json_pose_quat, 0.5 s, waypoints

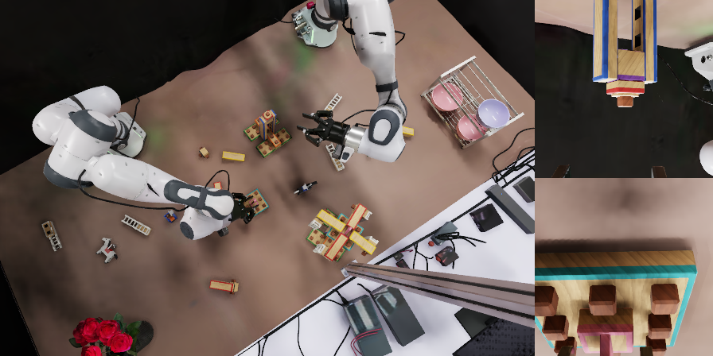R 529 -189 50, -1 70 -71, -100 -2 0, 39. L 408 113 284, -82 -52 -24, 54 -84 1, 49. Camera 724 -233 1329, -19 12 -97, 53 85 0
{"right": {"position": [0.529, -0.189, 0.050], "rotation": [0.267, -0.659, 0.649, 0.270], "gripper": 0.039}, "left": {"position": [0.408, 0.113, 0.284], "rotation": [0.176, 0.757, 0.218, -0.591], "gripper": 0.049}}

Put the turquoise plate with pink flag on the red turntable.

{"right": {"position": [0.529, -0.190, 0.050], "gripper": 0.000}, "left": {"gripper": 0.048}}
